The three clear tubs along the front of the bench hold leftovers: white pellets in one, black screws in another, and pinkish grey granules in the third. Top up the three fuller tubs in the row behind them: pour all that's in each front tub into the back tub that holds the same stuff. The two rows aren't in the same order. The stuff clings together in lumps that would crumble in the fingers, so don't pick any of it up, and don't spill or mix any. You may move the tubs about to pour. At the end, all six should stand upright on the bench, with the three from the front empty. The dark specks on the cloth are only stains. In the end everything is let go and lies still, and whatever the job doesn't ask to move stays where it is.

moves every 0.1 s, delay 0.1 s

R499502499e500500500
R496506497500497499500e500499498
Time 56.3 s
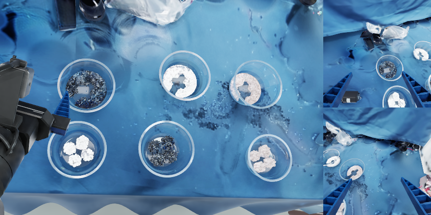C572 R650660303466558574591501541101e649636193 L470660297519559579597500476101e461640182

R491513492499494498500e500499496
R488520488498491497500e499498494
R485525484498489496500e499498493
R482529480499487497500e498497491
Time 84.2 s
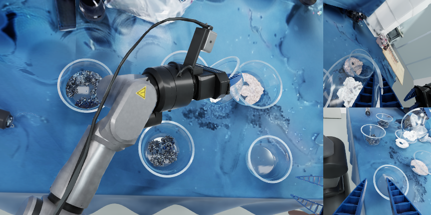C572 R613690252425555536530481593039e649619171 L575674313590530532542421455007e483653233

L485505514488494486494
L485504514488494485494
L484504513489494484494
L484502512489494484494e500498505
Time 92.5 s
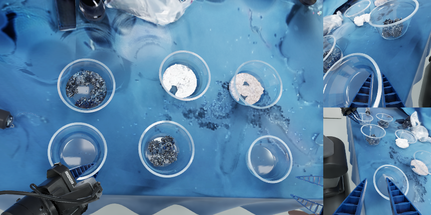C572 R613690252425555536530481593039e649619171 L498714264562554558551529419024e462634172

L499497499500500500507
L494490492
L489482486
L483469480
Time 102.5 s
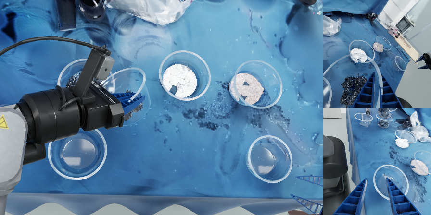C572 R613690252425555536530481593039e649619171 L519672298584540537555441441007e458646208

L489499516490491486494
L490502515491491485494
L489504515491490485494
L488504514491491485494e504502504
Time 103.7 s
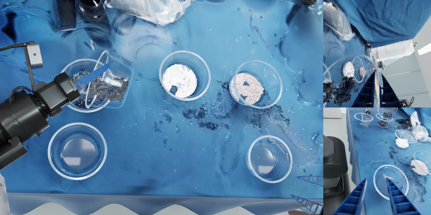C572 R613690252425555536530481593039e649619171 L501674314578501563513402485007e467651214

L491500502498495492494
L490501502498495491494e498499500
L490502501498496492494e497499500
L493504499497497494494
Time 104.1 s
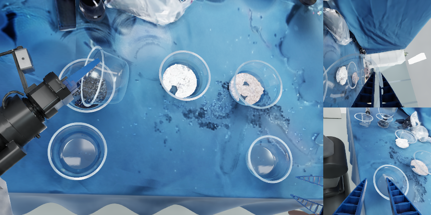C572 R613690252425555536530481593039e649619171 L497673316572493569501401488007e468651214

L495501500499498495494
L495501500499498496494
L495500500499498496494
L496500500499498496494
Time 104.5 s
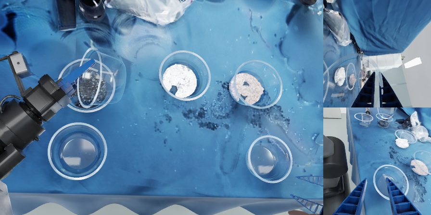C572 R613690252425555536530481593039e649619171 L494674316569490572495401490007e468651215

L496501500499498495494
L496501500499498496494
L498501500e495498500
Le495498500
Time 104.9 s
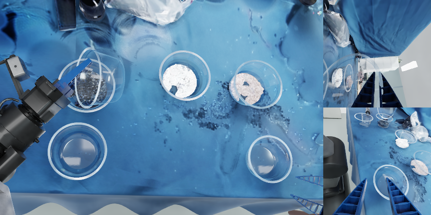C572 R613690252425555536530481593039e649619171 L493674316566487574490401491007e469652215

L501503498
L500502498
L500501498
hold
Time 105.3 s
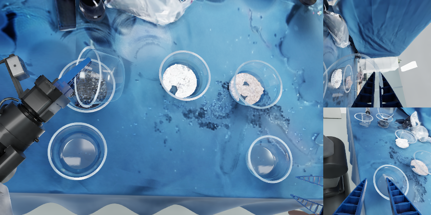C572 R613690252425555536530481593039e649619171 L493674316566487574490401491007e468651214

hold
hold
L502498498501503504494
L503495496502505508494
L507492492503508513494
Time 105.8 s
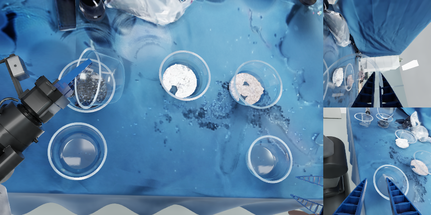C572 R613690252425555536530481593039e649619171 L493674315568489572493401491007e467651214

L511491489503509516494
L515492485504509517494
L518494481504510517494
L520499479504510517494
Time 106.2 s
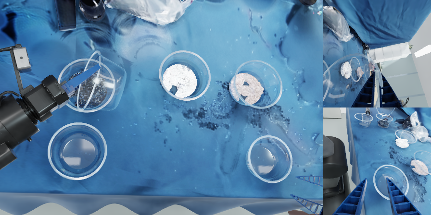C572 R613690252425555536530481593039e649619171 L498670310578502562514402485007e461648210

L520502480506509517494
L520504480507509516494
L519504480507509515494
L518503480507509515494e488490491
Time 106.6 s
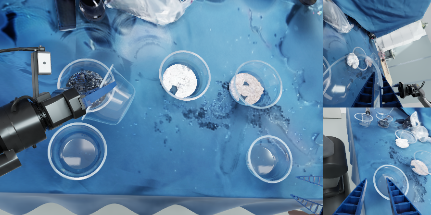C572 R613690252425555536530481593039e649619171 L507671302584516552534410473007e457644204

L519502481508510516494e487489491
L519501481508510516494
L519499481508509515494
L519500480509509515494
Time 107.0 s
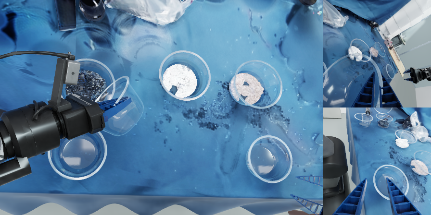C572 R613690252425555536530481593039e649619171 L514672294585531543549424457007e452641201

L520501480510509515494
L521502480510508514494
L521502480510508514494
L521503480511508514494
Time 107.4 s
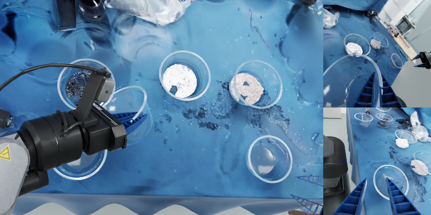C572 R613690252425555536530481593039e649619171 L522672286582543538557444441007e450638197

L521504481512508513494
L521506480512508512494
L521507481512508511494
L522508481513508510494
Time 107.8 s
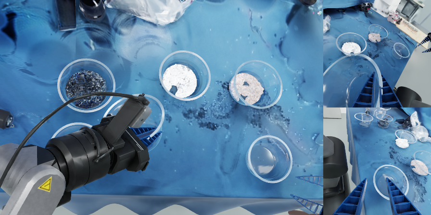C572 R613690252425555536530481593039e649619171 L530675278577552538559467426007e450637193

L522508482513508510494
L522510482513508509494
L521510483514508508494
L520513482513508507494
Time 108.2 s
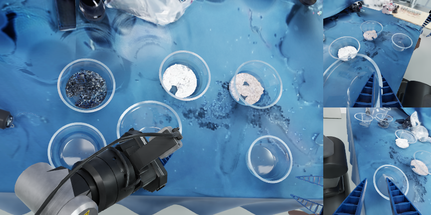C572 R613690252425555536530481593039e649619171 L538679272573556540552492415007e454638188

L520515483512508507494
L517523486511508506494
L515529489512507505494
L509525491508505504494
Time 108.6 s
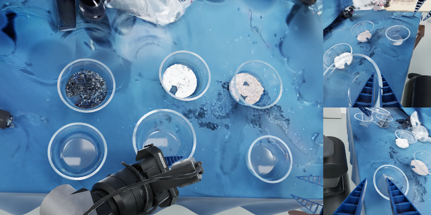C572 R613690252425555536530481593039e649619171 L546687266572555542541515410007e458639183

L507526492503503502494
L505528496503502501494
L506527496502501501494
L505522498502501501494e506505502
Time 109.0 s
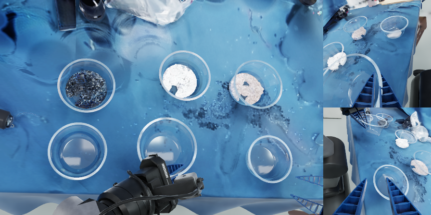C572 R613690252425555536530481593039e649619171 L548698263572555543537522410007e460640183

L503513499
L501510500
L501510501
L501511501
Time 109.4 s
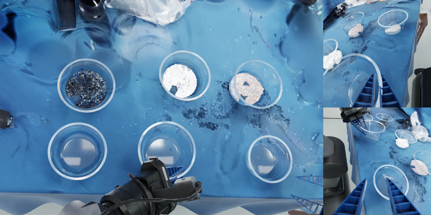C572 R613690252425555536530481593039e649619171 L549704262572554543536523410007e461641184

L501509501
L501506501
L500505501
L500504501
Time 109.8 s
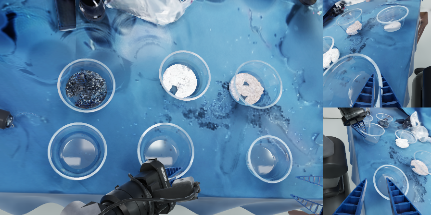C572 R613690252425555536530481593039e649619171 L549708262572554543536523410007e461642185

L500505501
L501505501
L500504501
L500502500
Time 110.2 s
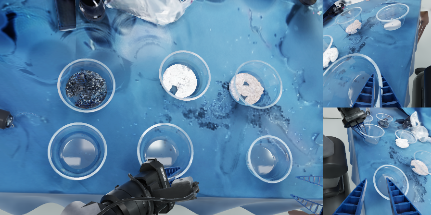C572 R613690252425555536530481593039e649619171 L549709263572554543536524410007e461642186

hold
hold
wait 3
L499501500500500500534
L499500500500500500534
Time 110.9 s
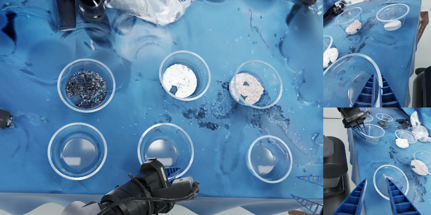C572 R613690252425555536530481593039e649619171 L549710262572554543536523410011e461642187

L500497500501500500525
L500496500501500500507
L493489495
L487481491
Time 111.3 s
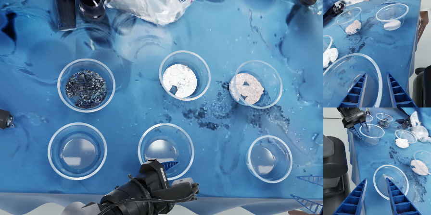C572 R613690252425555536530481593039e649619171 L549709262572554543536524410040e460641186

L481468485
L477457481
L480455484
L485457487
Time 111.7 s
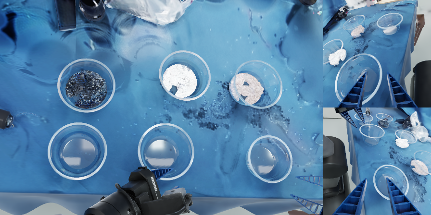C572 R613690252425555536530481593039e649619171 L541695256572554543536524410040e453632179

L493475494
L498493498
hold
hold
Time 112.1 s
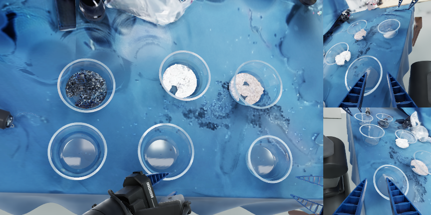C572 R613690252425555536530481593039e649619171 L538686254572554543536524410040e449625175

hold
hold
hold
hold
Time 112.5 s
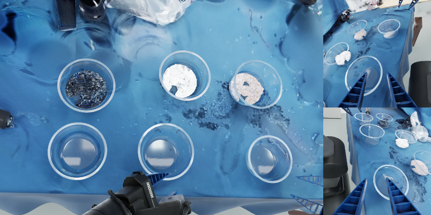C572 R613690252425555536530481593039e649619171 L538686254572554543536524410040e449625175

hold
hold
hold
hold
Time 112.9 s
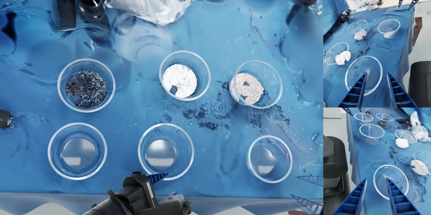C572 R613690252425555536530481593039e649619171 L538686254572554543536524410040e449625175

hold
hold
hold
hold
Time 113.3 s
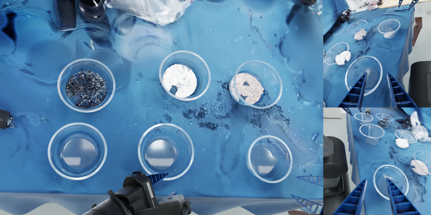C572 R613690252425555536530481593039e649619171 L538686254572554543536524410040e449625175

done
